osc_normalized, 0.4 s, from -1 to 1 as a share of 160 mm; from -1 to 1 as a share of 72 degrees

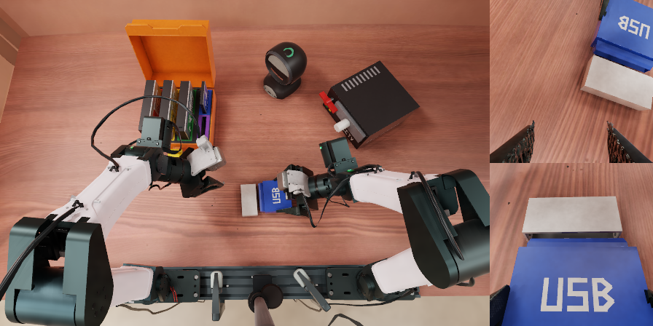R 215 -51 30, -5 81 -58, 100 4 -3, 82. L 255 111 80, 6 -68 -73, -94 -29 20, 50. Camera 58 28 787, 31 1 -95, -1 -100 -2

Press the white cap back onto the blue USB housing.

[0.004, -0.001, -0.001, 0.000, 0.001, 0.000, 0.11, -0.197, -0.076, -0.151, -0.096, -0.095, -0.089, -0.09]
